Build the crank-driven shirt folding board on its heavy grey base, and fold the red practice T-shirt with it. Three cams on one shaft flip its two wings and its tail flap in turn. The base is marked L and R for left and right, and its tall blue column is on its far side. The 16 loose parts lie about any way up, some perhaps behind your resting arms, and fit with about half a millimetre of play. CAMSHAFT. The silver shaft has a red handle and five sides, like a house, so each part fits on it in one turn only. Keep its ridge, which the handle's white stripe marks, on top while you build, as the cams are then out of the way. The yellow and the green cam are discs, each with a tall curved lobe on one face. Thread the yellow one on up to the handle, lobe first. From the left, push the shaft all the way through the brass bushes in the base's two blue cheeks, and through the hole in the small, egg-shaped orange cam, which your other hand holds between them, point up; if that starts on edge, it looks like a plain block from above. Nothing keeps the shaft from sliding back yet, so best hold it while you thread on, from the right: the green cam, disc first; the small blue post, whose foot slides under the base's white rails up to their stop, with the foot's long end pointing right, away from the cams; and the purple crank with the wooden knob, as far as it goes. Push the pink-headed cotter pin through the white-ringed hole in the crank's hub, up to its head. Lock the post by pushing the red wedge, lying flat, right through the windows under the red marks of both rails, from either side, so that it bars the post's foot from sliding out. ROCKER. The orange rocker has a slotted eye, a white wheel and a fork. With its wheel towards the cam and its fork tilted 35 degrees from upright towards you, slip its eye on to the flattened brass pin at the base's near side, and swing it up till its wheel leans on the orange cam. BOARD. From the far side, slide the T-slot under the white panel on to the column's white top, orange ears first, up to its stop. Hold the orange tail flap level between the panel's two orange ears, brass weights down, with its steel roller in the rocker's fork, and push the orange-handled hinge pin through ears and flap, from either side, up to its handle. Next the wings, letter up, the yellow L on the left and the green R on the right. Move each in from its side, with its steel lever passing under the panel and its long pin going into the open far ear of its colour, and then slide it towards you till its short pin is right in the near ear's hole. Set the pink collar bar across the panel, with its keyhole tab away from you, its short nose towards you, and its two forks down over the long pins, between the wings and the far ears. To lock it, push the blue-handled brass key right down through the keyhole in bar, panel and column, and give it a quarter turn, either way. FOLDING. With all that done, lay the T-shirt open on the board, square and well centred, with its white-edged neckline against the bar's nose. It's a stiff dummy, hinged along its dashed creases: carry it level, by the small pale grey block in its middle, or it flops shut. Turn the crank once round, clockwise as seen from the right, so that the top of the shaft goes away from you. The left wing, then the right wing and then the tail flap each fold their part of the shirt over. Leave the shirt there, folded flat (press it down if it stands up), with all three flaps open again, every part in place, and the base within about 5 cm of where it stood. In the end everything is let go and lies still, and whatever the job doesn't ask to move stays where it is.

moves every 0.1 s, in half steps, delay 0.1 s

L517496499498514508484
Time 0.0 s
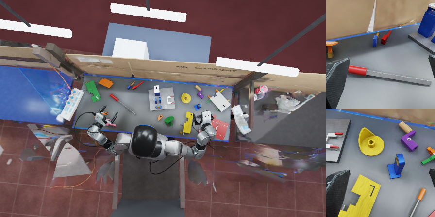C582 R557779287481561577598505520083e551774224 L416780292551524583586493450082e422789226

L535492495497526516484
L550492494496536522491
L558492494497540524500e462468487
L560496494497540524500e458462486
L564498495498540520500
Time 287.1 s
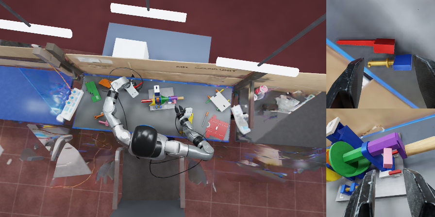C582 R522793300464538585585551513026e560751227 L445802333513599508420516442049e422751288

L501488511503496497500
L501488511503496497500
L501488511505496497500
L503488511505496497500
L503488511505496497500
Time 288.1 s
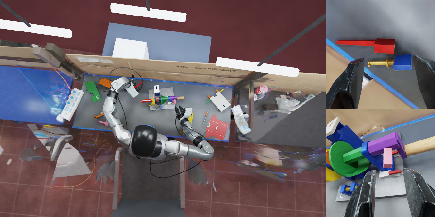C582 R522793300464538585585551513026e560751227 L445802333513599508420515441049e422751288

L503488511505496497500
L503488511505496497500
L504486516506494495500
L502482521508492494500
L503484520508492494500
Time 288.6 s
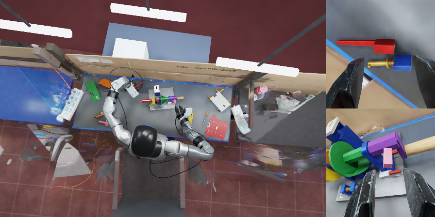C582 R522793300464538585585551513026e560751227 L445802334513599508421516441049e422752288

L503488518508494494500
L502490515506494495500
L501494513505496497500
L501496513505496497500
L501496513505496497500
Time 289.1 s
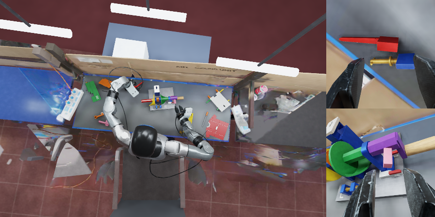C582 R522793300464538585585551513026e560751227 L446802335515598510422518440049e422752288

L501500511
L500502508
L500504508504498501500
L502502509
L499504510
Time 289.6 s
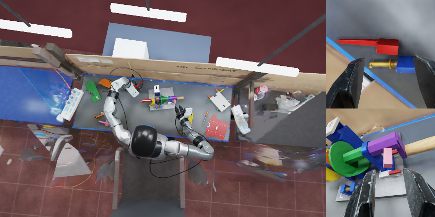C582 R522793300464538585585551513026e560751227 L446804335514598510421517441049e422752288

L499504510
L499500510
L499498510
L500500508502498499500
L500500508
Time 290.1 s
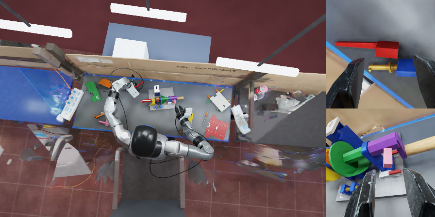C582 R522793300464538585585551513026e560751227 L446806334514599510421517441049e423753288

L498498508
L498498508502496501500
L500496508
L497494510
L497492510
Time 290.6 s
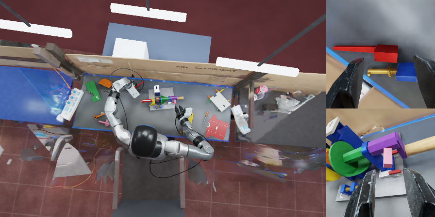C582 R522793300464538585585551513026e560751227 L446807334514599509420516442049e423754289

L497492510
L497492510
L497492512
L497492512
L497492512
L499492510
L499492510
L499492510
L499492510
L499492510
L499492510
L499492510
L499492510
L500492508
L500492508
L500492508
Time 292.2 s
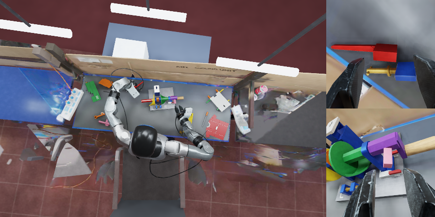C582 R522793300464538585585551513026e560751227 L446807334513599509421516441049e423754289

L500492508
L500492508
L500492508
L498492508
L498492508
L500492508
L500492508
L499490510
L499488512505498497500
L499488510
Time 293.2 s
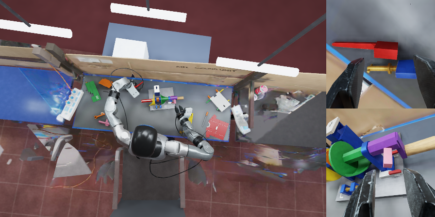C582 R522793300464538585585551513027e560751227 L445807335513599510421517441049e423753289

L500490508
L500492508
L500492508
L500492506
L502492507
L500494506
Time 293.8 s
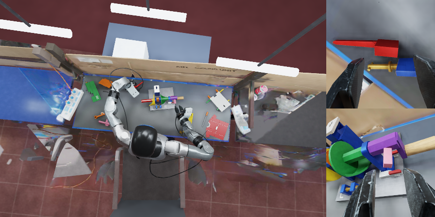C582 R522793300464538585585551513027e560751227 L445806335514598510421517441049e423753289

L502494507
L503494505
L501496504
L501496502
L499496504502500501500
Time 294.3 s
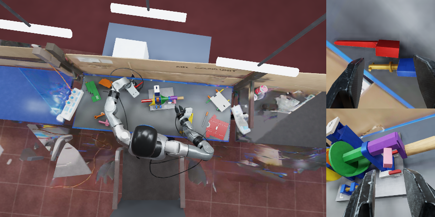C582 R522793300464538585585551513027e560751227 L446806335514598511421518441049e423753289

L499498504
hold
L501498502
hold
L501500502500498500500
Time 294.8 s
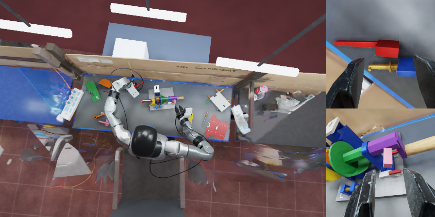C582 R522793300464538585585551513027e560751227 L446806335514598511421517442049e423753289

hold
hold
hold
hold
hold
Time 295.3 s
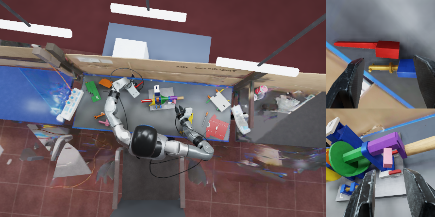C582 R522793300464538585585551513027e560751227 L446806335513599511421517441049e423753289

hold
hold
L503508503
L503516503
L501518502
L498514499
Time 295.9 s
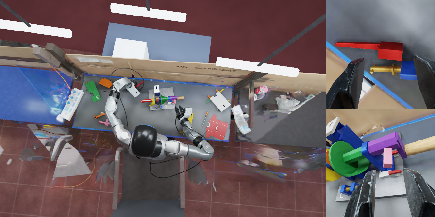C582 R522793300464538585585551513027e560751227 L446808336514598511421518441049e424754289

L498510499
L498512499
L498514499
L500516500
L498514499
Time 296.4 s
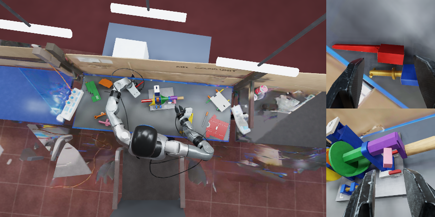C582 R522793300464538585585551513027e560751227 L447810336514598511421518441049e425755289

L496514499
L496514499
L498512499498500499460
L496508499498500499460
L497506497500500500463
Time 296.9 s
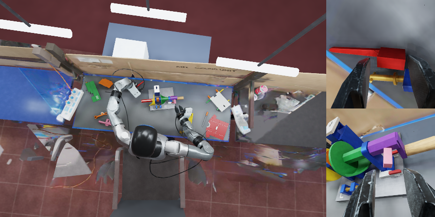C582 R522793300464538585585551513027e560751227 L447812336515598511421518441030e426756290

L497504497499500502470
L497504497499500502470
L497504497498502501470
L499504498
L499504498
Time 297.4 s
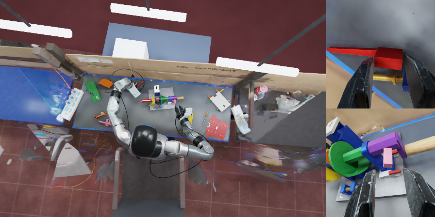C582 R522793300464538585585551513027e560751227 L447812336515598511422518441030e426756290

L499504498
L499504498
L497504497
L497504497
L499504498
L499504498
L497504497
L499504498
L497504497
L497504497
L499504498
L497504497
L497504497
L497504497
L497504497
L497504497
L497504497
L497504497
L497504497
L497504497
L497504497
L496504499
L497504497
L498480499
L502454501
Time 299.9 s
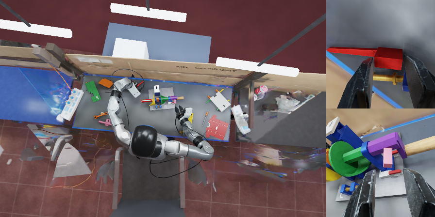C582 R522793300464538585585551513027e560751227 L447812336514599510421517441030e427755290

L504458501
L510474503502500494490
L508490502
L505492504
L503494503
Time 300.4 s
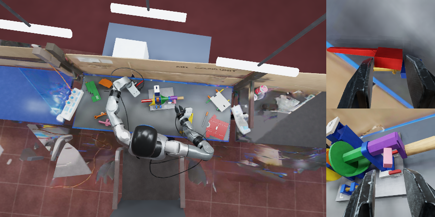C582 R522793300464538585585551513027e560751227 L446807336514599510421517441030e426754290

L503494503
L503494503
L503494503
L503494503
L503494503
L503494503
L503494503
L503494503
L503494503
L503494503
L503494503
L503494503
L503494503
L503494503
L503494503
L503494503
L503494503
L503494503
L503496503
L501496502
L502496501
L504494501501498498490e498498499
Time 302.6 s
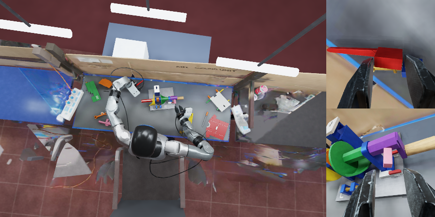C582 R522793300464538585585551513027e560751227 L447807336514598510421518441030e425753289

L499486504502492494490e491494495
L496476505501484488490e479490492
L493462504501474482490e469484485
L490454499499466475490e460478478
L491448489494462469490e454474472
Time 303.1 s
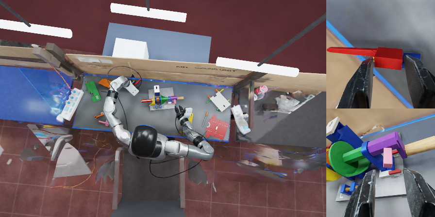C582 R522793300464538585585551513027e560751227 L444801337522596514433526430030e420751287

L492448477487458465490e452472465
L494448463479454463490e451472459
L495452446473452463490e451470453
L492456433465450463490e453470445
L496462420459452463490e458470442
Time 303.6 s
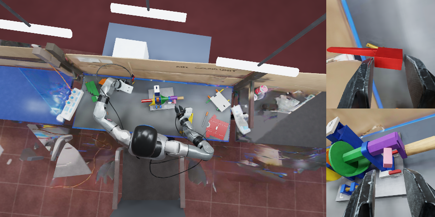C582 R522793300464538585585551513027e560751227 L439788328542590512476524406030e408743276

L503470411454456464490e465474442
L511476405450460465490e471476442
L511480403449464469490e476480445
L514484408451470474490e481484449
L513488418458476480490e486488456
